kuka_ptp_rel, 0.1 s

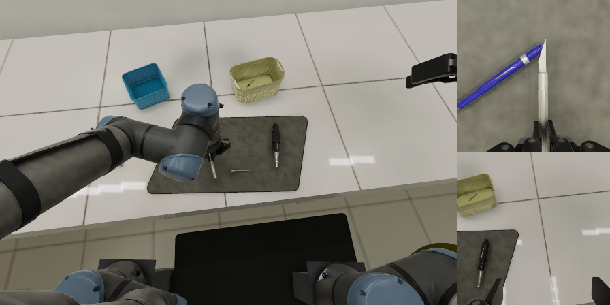R joints -73 -54 -112 -78 82 15, 371 -361 418, 46 0 -89, 1 -100 0, 87. L joints -105 -95 -128 -45 91 -30, 383 68 58, 4 1 -100, 26 -97 0, 9. Camera 74 -1 748, 43 1 -90, 1 -100 -1

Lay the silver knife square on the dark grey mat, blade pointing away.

L: PTP_REL {A1 -0.30, A2 -1.30, A3 -0.36, A4 1.65, A5 -0.10, A6 -0.06}
L: GRIP(0.2)
